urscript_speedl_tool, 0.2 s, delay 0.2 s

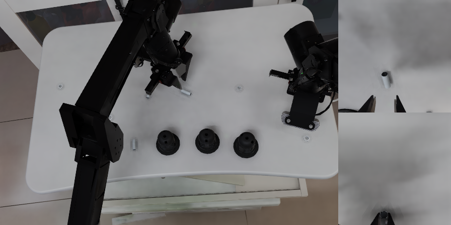R 203 835 412, 9 97 24, -93 -1 37, 7. L -83 803 440, 20 97 -11, 56 -2 83, 22. Camera 849, -12 90 41, 99 13 0

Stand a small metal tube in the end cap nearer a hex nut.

speedl(in_tool([0.050, 0.028, -0.085, -0.41, 0.25, 0.56]), a=5) # right
rq_move(255) # right
speedl(in_tool([0.000, 0.000, 0.000, 0.00, 0.00, 0.00]), a=5) # left
rq_move(193) # left
